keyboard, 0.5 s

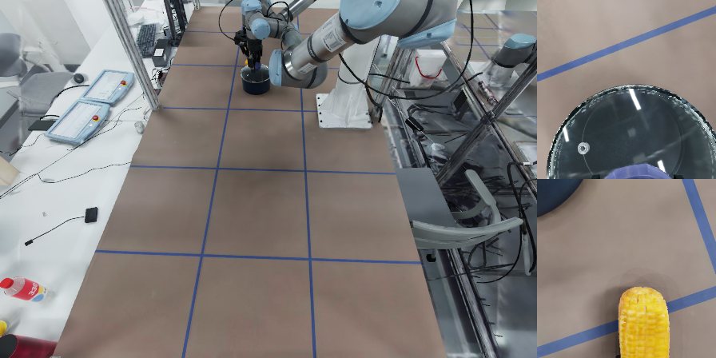R -107 978 1586, 0 100 0, -93 0 36, 34. L -70 880 1350, 0 100 0, 38 0 93, 63. Camera 1000, 0 82 57, 100 0 0

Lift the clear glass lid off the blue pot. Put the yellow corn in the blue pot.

R> r17 x34 L> r17 x41
